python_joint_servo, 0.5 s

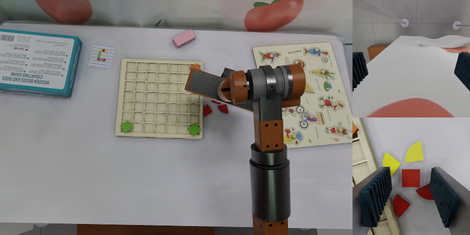R joints 127 -96 -96 -80 -9 101 25, 531 -231 43, 29 -10 -95, -33 -94 0, 38. L joints -68 19 -145 130 -125 -103 35, 262 466 350, -1 2 -100, 100 -1 -1, 88. Camera 321 -107 656, 24 -2 -97, -2 -100 2
right.servo_j([2.217, -1.678, -1.674, -1.396, -0.165, 1.765, 0.430])
right.gripper.move(0.038)
left.servo_j([-1.187, 0.337, -2.532, 2.262, -2.175, -1.789, 0.609])
left.gripper.move(0.088)

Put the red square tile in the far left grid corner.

right.servo_j([2.175, -1.672, -1.705, -1.428, -0.186, 1.698, 0.452])
right.gripper.move(0.031)
left.servo_j([-1.187, 0.343, -2.532, 2.253, -2.176, -1.790, 0.613])
